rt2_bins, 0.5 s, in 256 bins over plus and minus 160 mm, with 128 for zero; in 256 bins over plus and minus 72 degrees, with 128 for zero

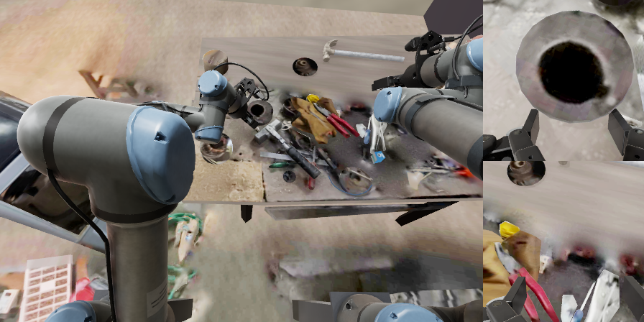R 656 -457 204, 56 11 -82, 16 -99 -2, 88. L 670 -28 18, 29 -37 -88, -78 -62 0, 66. Camera 74 -7 778, 48 1 -88, 1 -100 -1

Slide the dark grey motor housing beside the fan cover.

0 128 128 128 128 128 128 0 155 107 128 127 127 161 63
